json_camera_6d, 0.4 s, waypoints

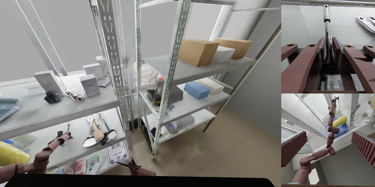R -118 375 471, -96 -15 25, -13 99 10, 81. L -617 334 802, -33 3 94, 91 -26 33, 13. Base. Camera 811, 0 -79 -61
{"right": {"position": [-0.118, 0.375, 0.471], "rotation": [0.259, -0.065, 0.964, -0.129, 0.986, 0.101], "gripper": 0.081}, "left": {"position": [-0.617, 0.334, 0.802], "rotation": [-0.255, -0.965, -0.056, 0.908, -0.259, 0.330], "gripper": 0.013}, "base": [0.000, 0.000, 0.000]}

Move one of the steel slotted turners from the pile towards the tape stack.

{"right": {"position": [-0.118, 0.375, 0.471], "rotation": [0.259, -0.065, 0.964, -0.129, 0.986, 0.101], "gripper": 0.081}, "left": {"position": [-0.625, 0.338, 0.796], "rotation": [-0.236, -0.971, -0.041, 0.915, -0.237, 0.327], "gripper": 0.000}, "base": [0.000, 0.000, 0.003]}
